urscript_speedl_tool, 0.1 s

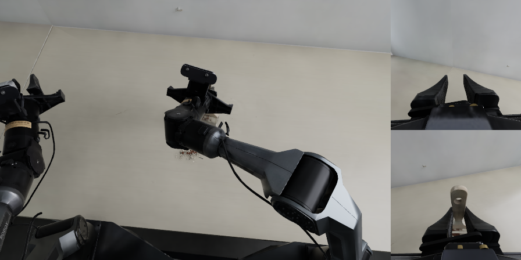R 34 610 413, 28 55 78, 94 -1 -34, 23. L -381 512 364, -30 16 94, 95 -1 31, 35. Camera 790, 1 90 43, 100 -1 0

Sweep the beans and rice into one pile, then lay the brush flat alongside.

speedl(in_tool([0.012, 0.050, 0.002, 0.06, -0.18, -0.07]), a=5) # right
rq_move(255) # right
speedl(in_tool([0.000, 0.000, 0.000, 0.00, 0.00, 0.00]), a=5) # left
rq_move(164) # left
